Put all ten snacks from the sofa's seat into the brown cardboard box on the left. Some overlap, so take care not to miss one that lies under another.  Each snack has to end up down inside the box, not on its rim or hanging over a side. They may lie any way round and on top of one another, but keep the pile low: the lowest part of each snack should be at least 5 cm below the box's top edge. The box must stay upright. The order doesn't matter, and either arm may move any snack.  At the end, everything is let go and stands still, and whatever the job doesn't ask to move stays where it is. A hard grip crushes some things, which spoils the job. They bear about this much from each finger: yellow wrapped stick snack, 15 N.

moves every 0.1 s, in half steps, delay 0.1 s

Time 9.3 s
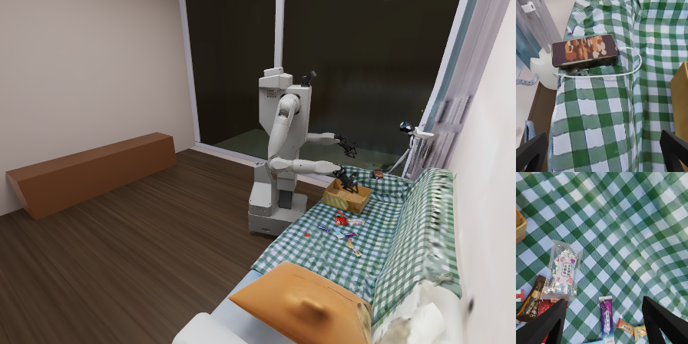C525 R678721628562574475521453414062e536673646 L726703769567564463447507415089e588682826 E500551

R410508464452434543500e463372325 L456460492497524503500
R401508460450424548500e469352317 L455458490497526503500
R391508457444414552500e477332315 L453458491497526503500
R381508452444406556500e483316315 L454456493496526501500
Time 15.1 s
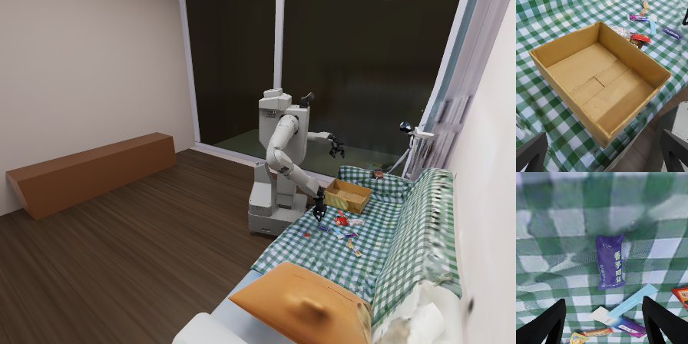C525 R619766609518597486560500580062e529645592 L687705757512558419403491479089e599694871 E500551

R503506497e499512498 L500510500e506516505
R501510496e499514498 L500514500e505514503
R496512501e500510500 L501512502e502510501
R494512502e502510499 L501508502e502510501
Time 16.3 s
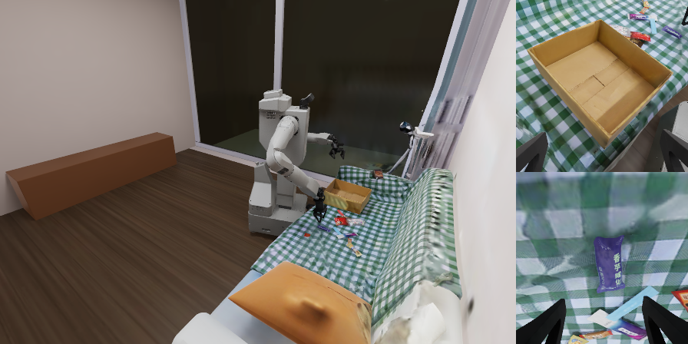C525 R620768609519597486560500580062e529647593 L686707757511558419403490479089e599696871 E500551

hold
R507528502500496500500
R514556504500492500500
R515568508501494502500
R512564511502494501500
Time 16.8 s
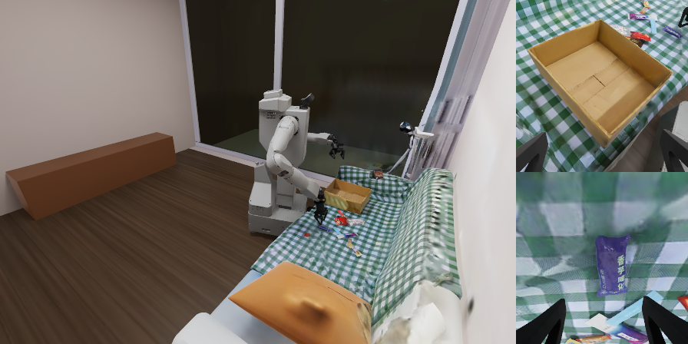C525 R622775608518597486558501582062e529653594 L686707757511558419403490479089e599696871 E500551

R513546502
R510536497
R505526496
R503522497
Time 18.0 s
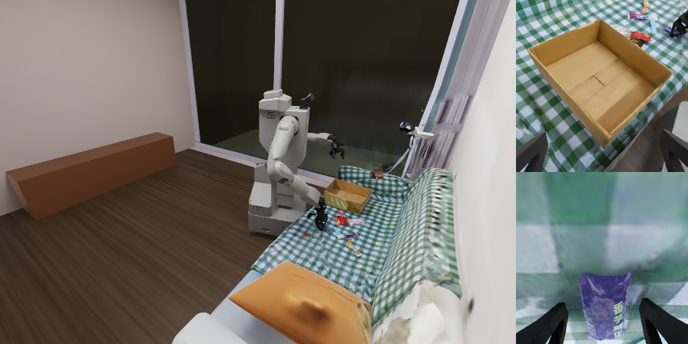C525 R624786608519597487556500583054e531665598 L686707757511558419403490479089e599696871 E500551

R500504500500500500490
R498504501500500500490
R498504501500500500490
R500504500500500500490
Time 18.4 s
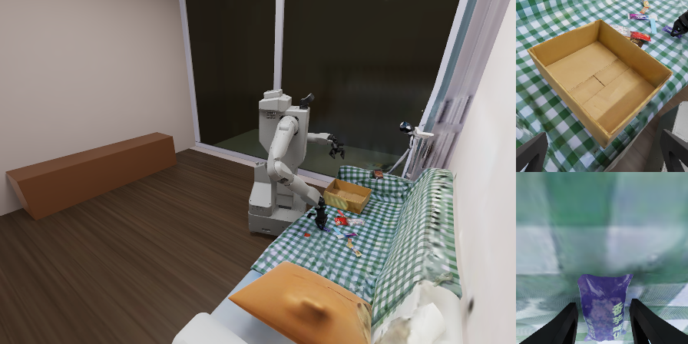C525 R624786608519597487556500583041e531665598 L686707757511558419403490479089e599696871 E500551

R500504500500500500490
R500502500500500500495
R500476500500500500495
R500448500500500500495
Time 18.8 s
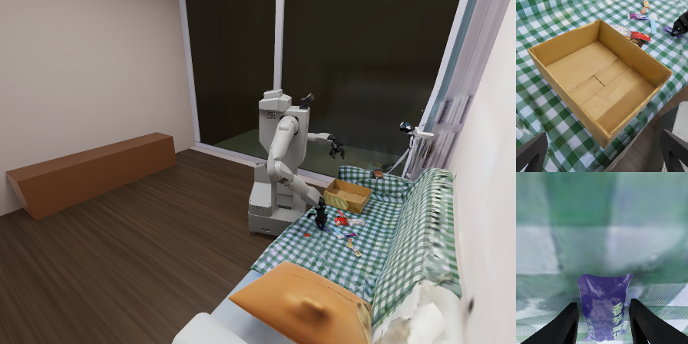C525 R624785609519597488556500583040e530661597 L686707757511558419403490479089e599696871 E500551

R504424505500500500505
R509410495
R519412507
R527416519
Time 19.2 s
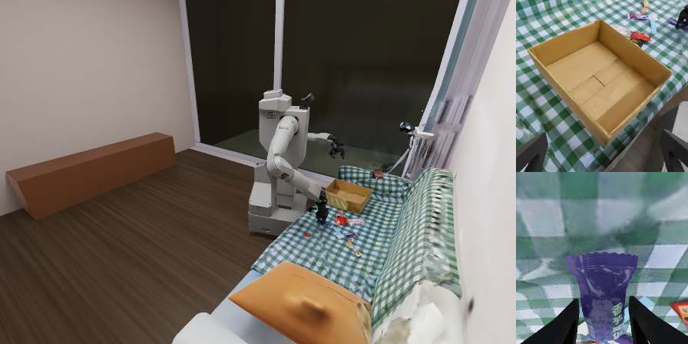C525 R625771610518597487556501583040e530655594 L686707757511558419403490479089e599696871 E500551

R540424530
R551430539
R556440548
R563446557
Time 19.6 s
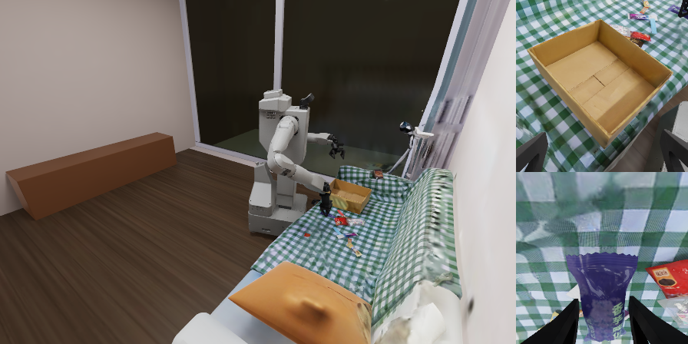C525 R633757615517597485557502582040e533654593 L686707757511558419403490479089e599696871 E500551

R576452567
R582456574503500497500
R588464578
R566476560
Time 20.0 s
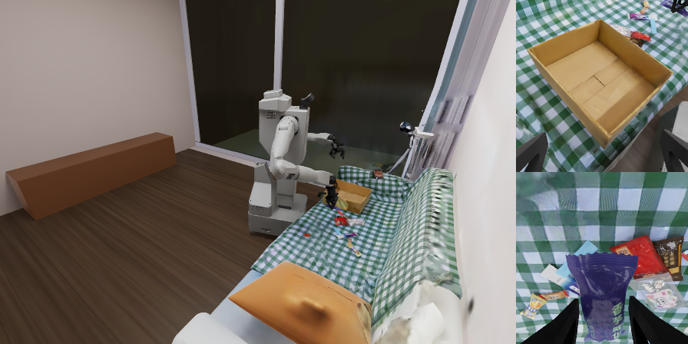C525 R647749627517597485557503582040e540665597 L686707757511558419403490479089e599696871 E500551

R565478558503500497500
R545482541
R561482551
R551488545
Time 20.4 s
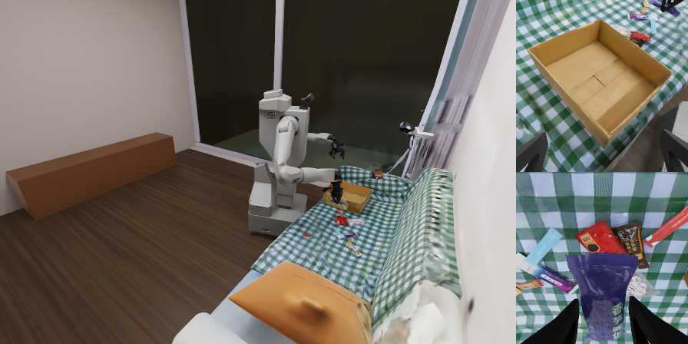C525 R659745637519597485557501582040e551679603 L686707757511558419403490479089e599696871 E500551

R576486565504502499500
R594486585
R621484600e628586579
R633484619e642578587
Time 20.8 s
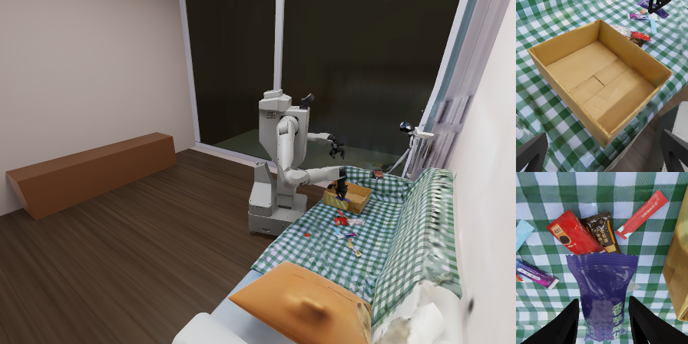C525 R672744649518597486559501581040e565689611 L686707757511558419403490479089e599696871 E500551

R637488626e650566591
R630498614e642550585
R622506604501502498500e630536581
R603526587e606526571
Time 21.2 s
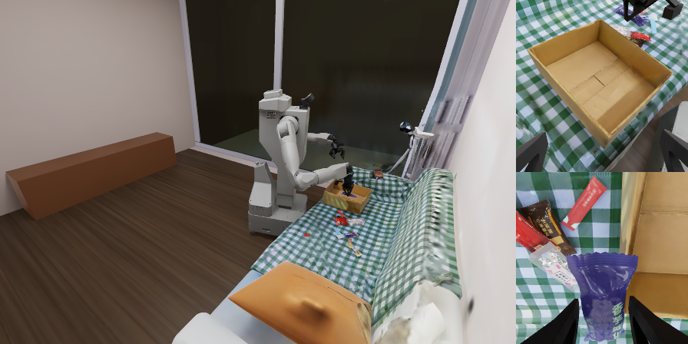C525 R688745663518598487558501581040e581697622 L686707757511558419403490479089e599696871 E500551

R583544569e583522561
R553570547
R534586530
R515604510
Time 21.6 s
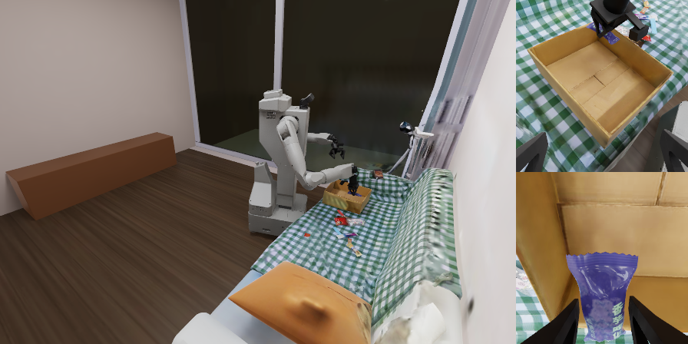C525 R702757675520597487558499582040e594701633 L686707758512558419403490479089e599696871 E500551

R507610508
R498588507
R494564502
R499538502
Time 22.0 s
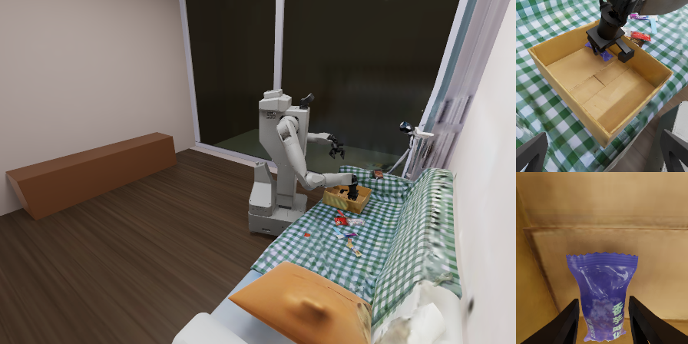C525 R701776675518597486558501581040e595704638 L686707758512558419403490479089e599696871 E500551

R501526502
R502514499500502500516
R499508498500502500516
R498504501500502500510
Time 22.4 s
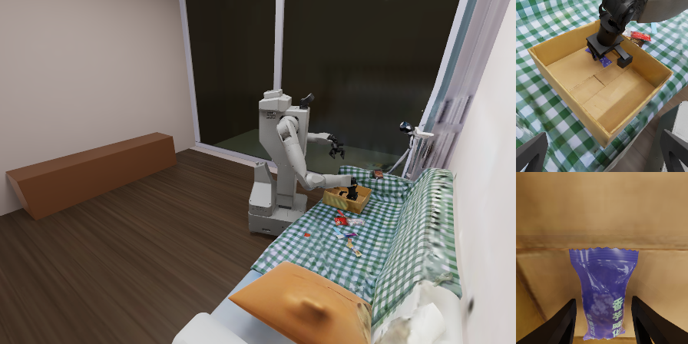C525 R702778675518597487559500581054e595705639 L686707758512558419403490479089e599696871 E500551

hold
hold
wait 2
R500482500
R500464500
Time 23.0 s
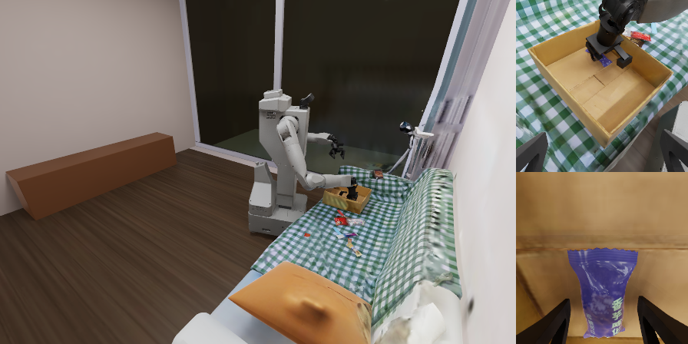C525 R702778675518597486559501581055e595705639 L686707758512558419403490479089e599696871 E500551

R502450499
R502446499502498499500
R504444491499494498535
R503444489499492498535
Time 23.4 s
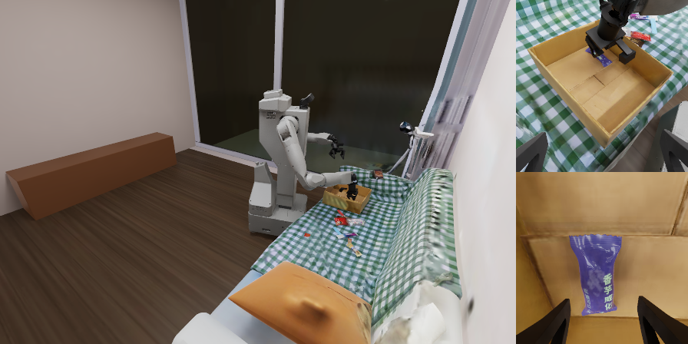C525 R702768677518597487558500581069e595703637 L686707758512558419403490479089e599696871 E500551

R501438489500488500521
R500430487501486502500
R498422473500482500500
R499418463499480498500
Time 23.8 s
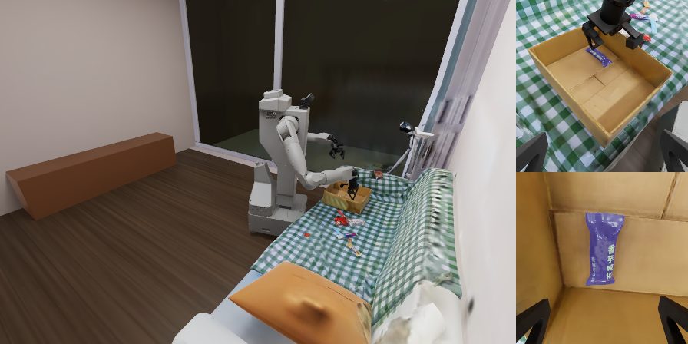C525 R701755676519598490549499587089e594699631 L686707758512558419403490479089e599696871 E500551

R493442440498480501500
R488464424498480501500e480448431
R480490395500472500500e462434413
R475500364498464499500
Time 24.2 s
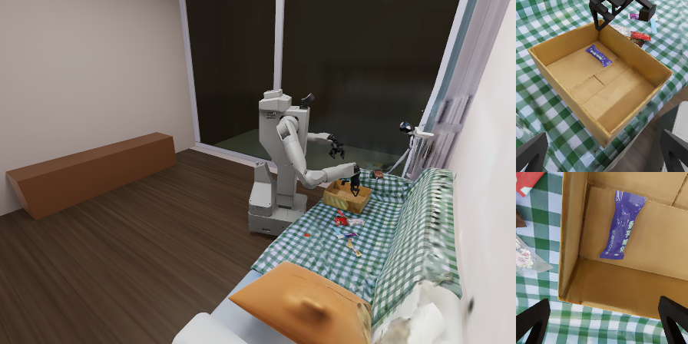C525 R699747665520598496533497594089e590690620 L686707758512558419403490479089e599696871 E500551

R473512350496464499500
R467524351494468502500e447428424
R469536374496474501500e465426437
R478536390496478501500
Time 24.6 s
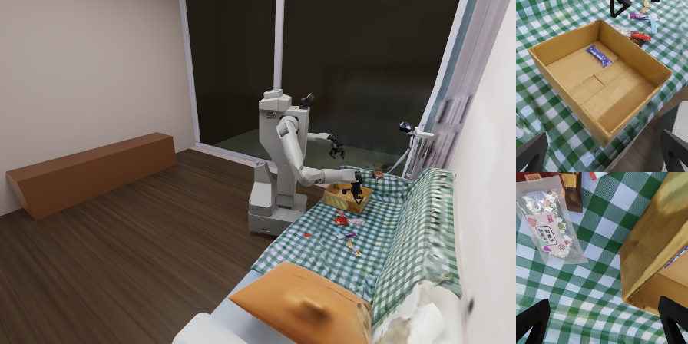C525 R693754638522598501507498600089e581678606 L686707758512558419403490479089e599696871 E500551

R490542407496484499500
R497550434496488499500
R495554468498494501500e514480492
R493556490e519482494
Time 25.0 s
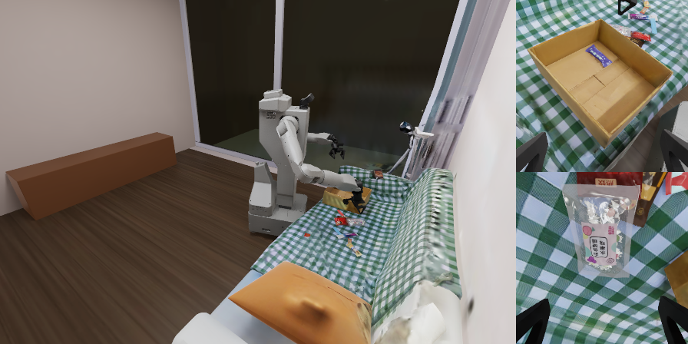C525 R691763626521598499500501600089e580672602 L686707758512558419403490479089e599696871 E500551

R507530494
R522504491
R513500496
R502504499e507490496
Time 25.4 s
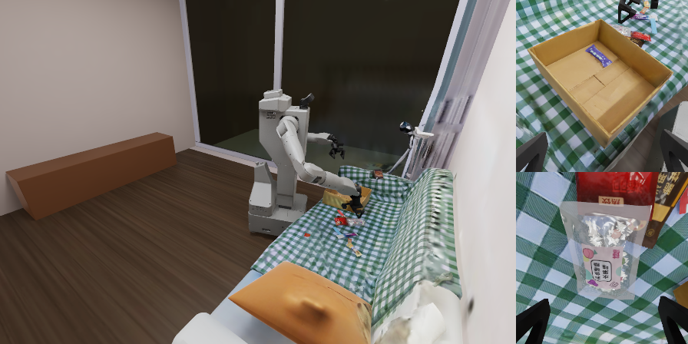C525 R691767626522598500500500600089e582671602 L686707758512558419403490479089e599696871 E500551

Re507488494
R503496497
R510492497
R506496498
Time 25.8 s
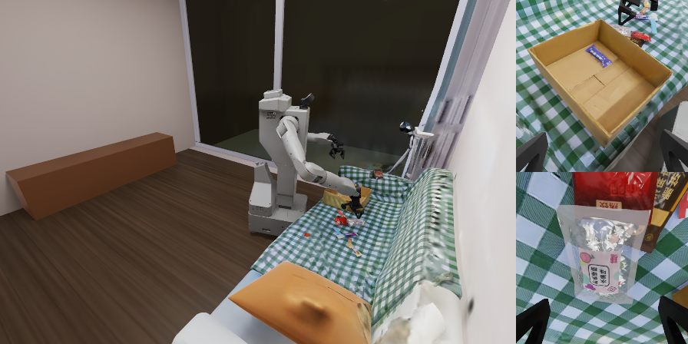C525 R691768627522598500499500600089e583670601 L686707758512558419403490479089e599696871 E500551

hold
hold
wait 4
R505530509
R509558516501500498500
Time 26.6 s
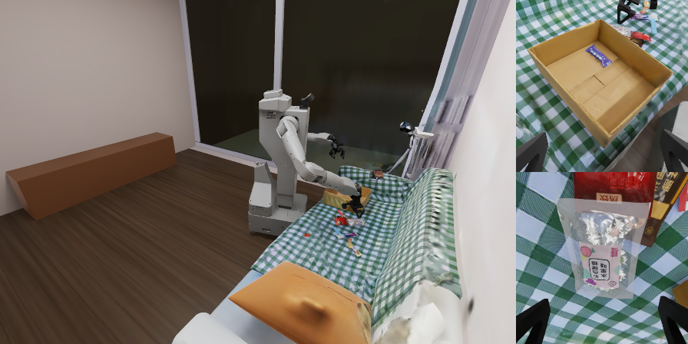C525 R693770625523597500501500600089e585671603 L686707758512558419403490479089e599696871 E500551

R511572518
R506572519e535518521
R506552513e533506513
R513524500
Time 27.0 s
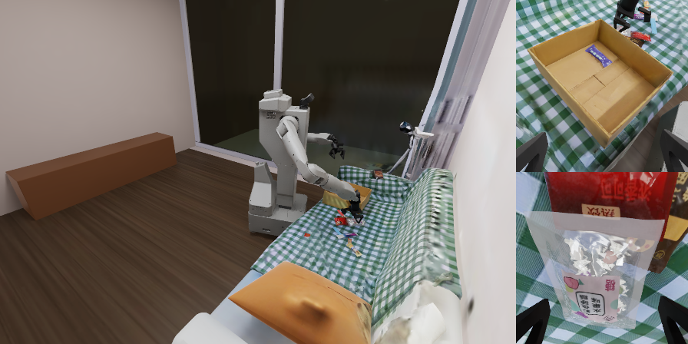C525 R691784629521598501499500600089e588674605 L686707758512558419403490479089e599696871 E500551

R527502500
R516510499
R506516498
R503516495
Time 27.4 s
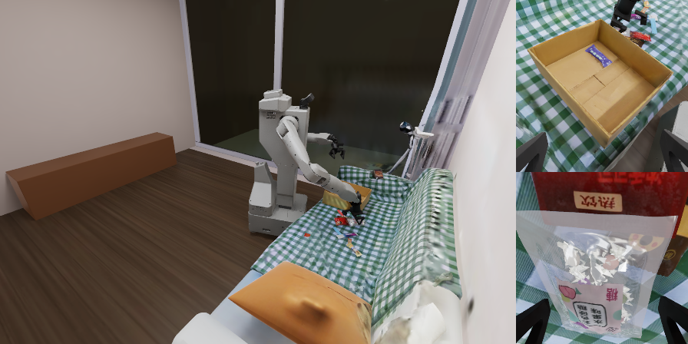C525 R695783627523597500501499600089e591674607 L686707758512558419403490479089e599696871 E500551

R501514496e511496501
R500512492e508494500
R502504485
R500500500500500500500 B500500500
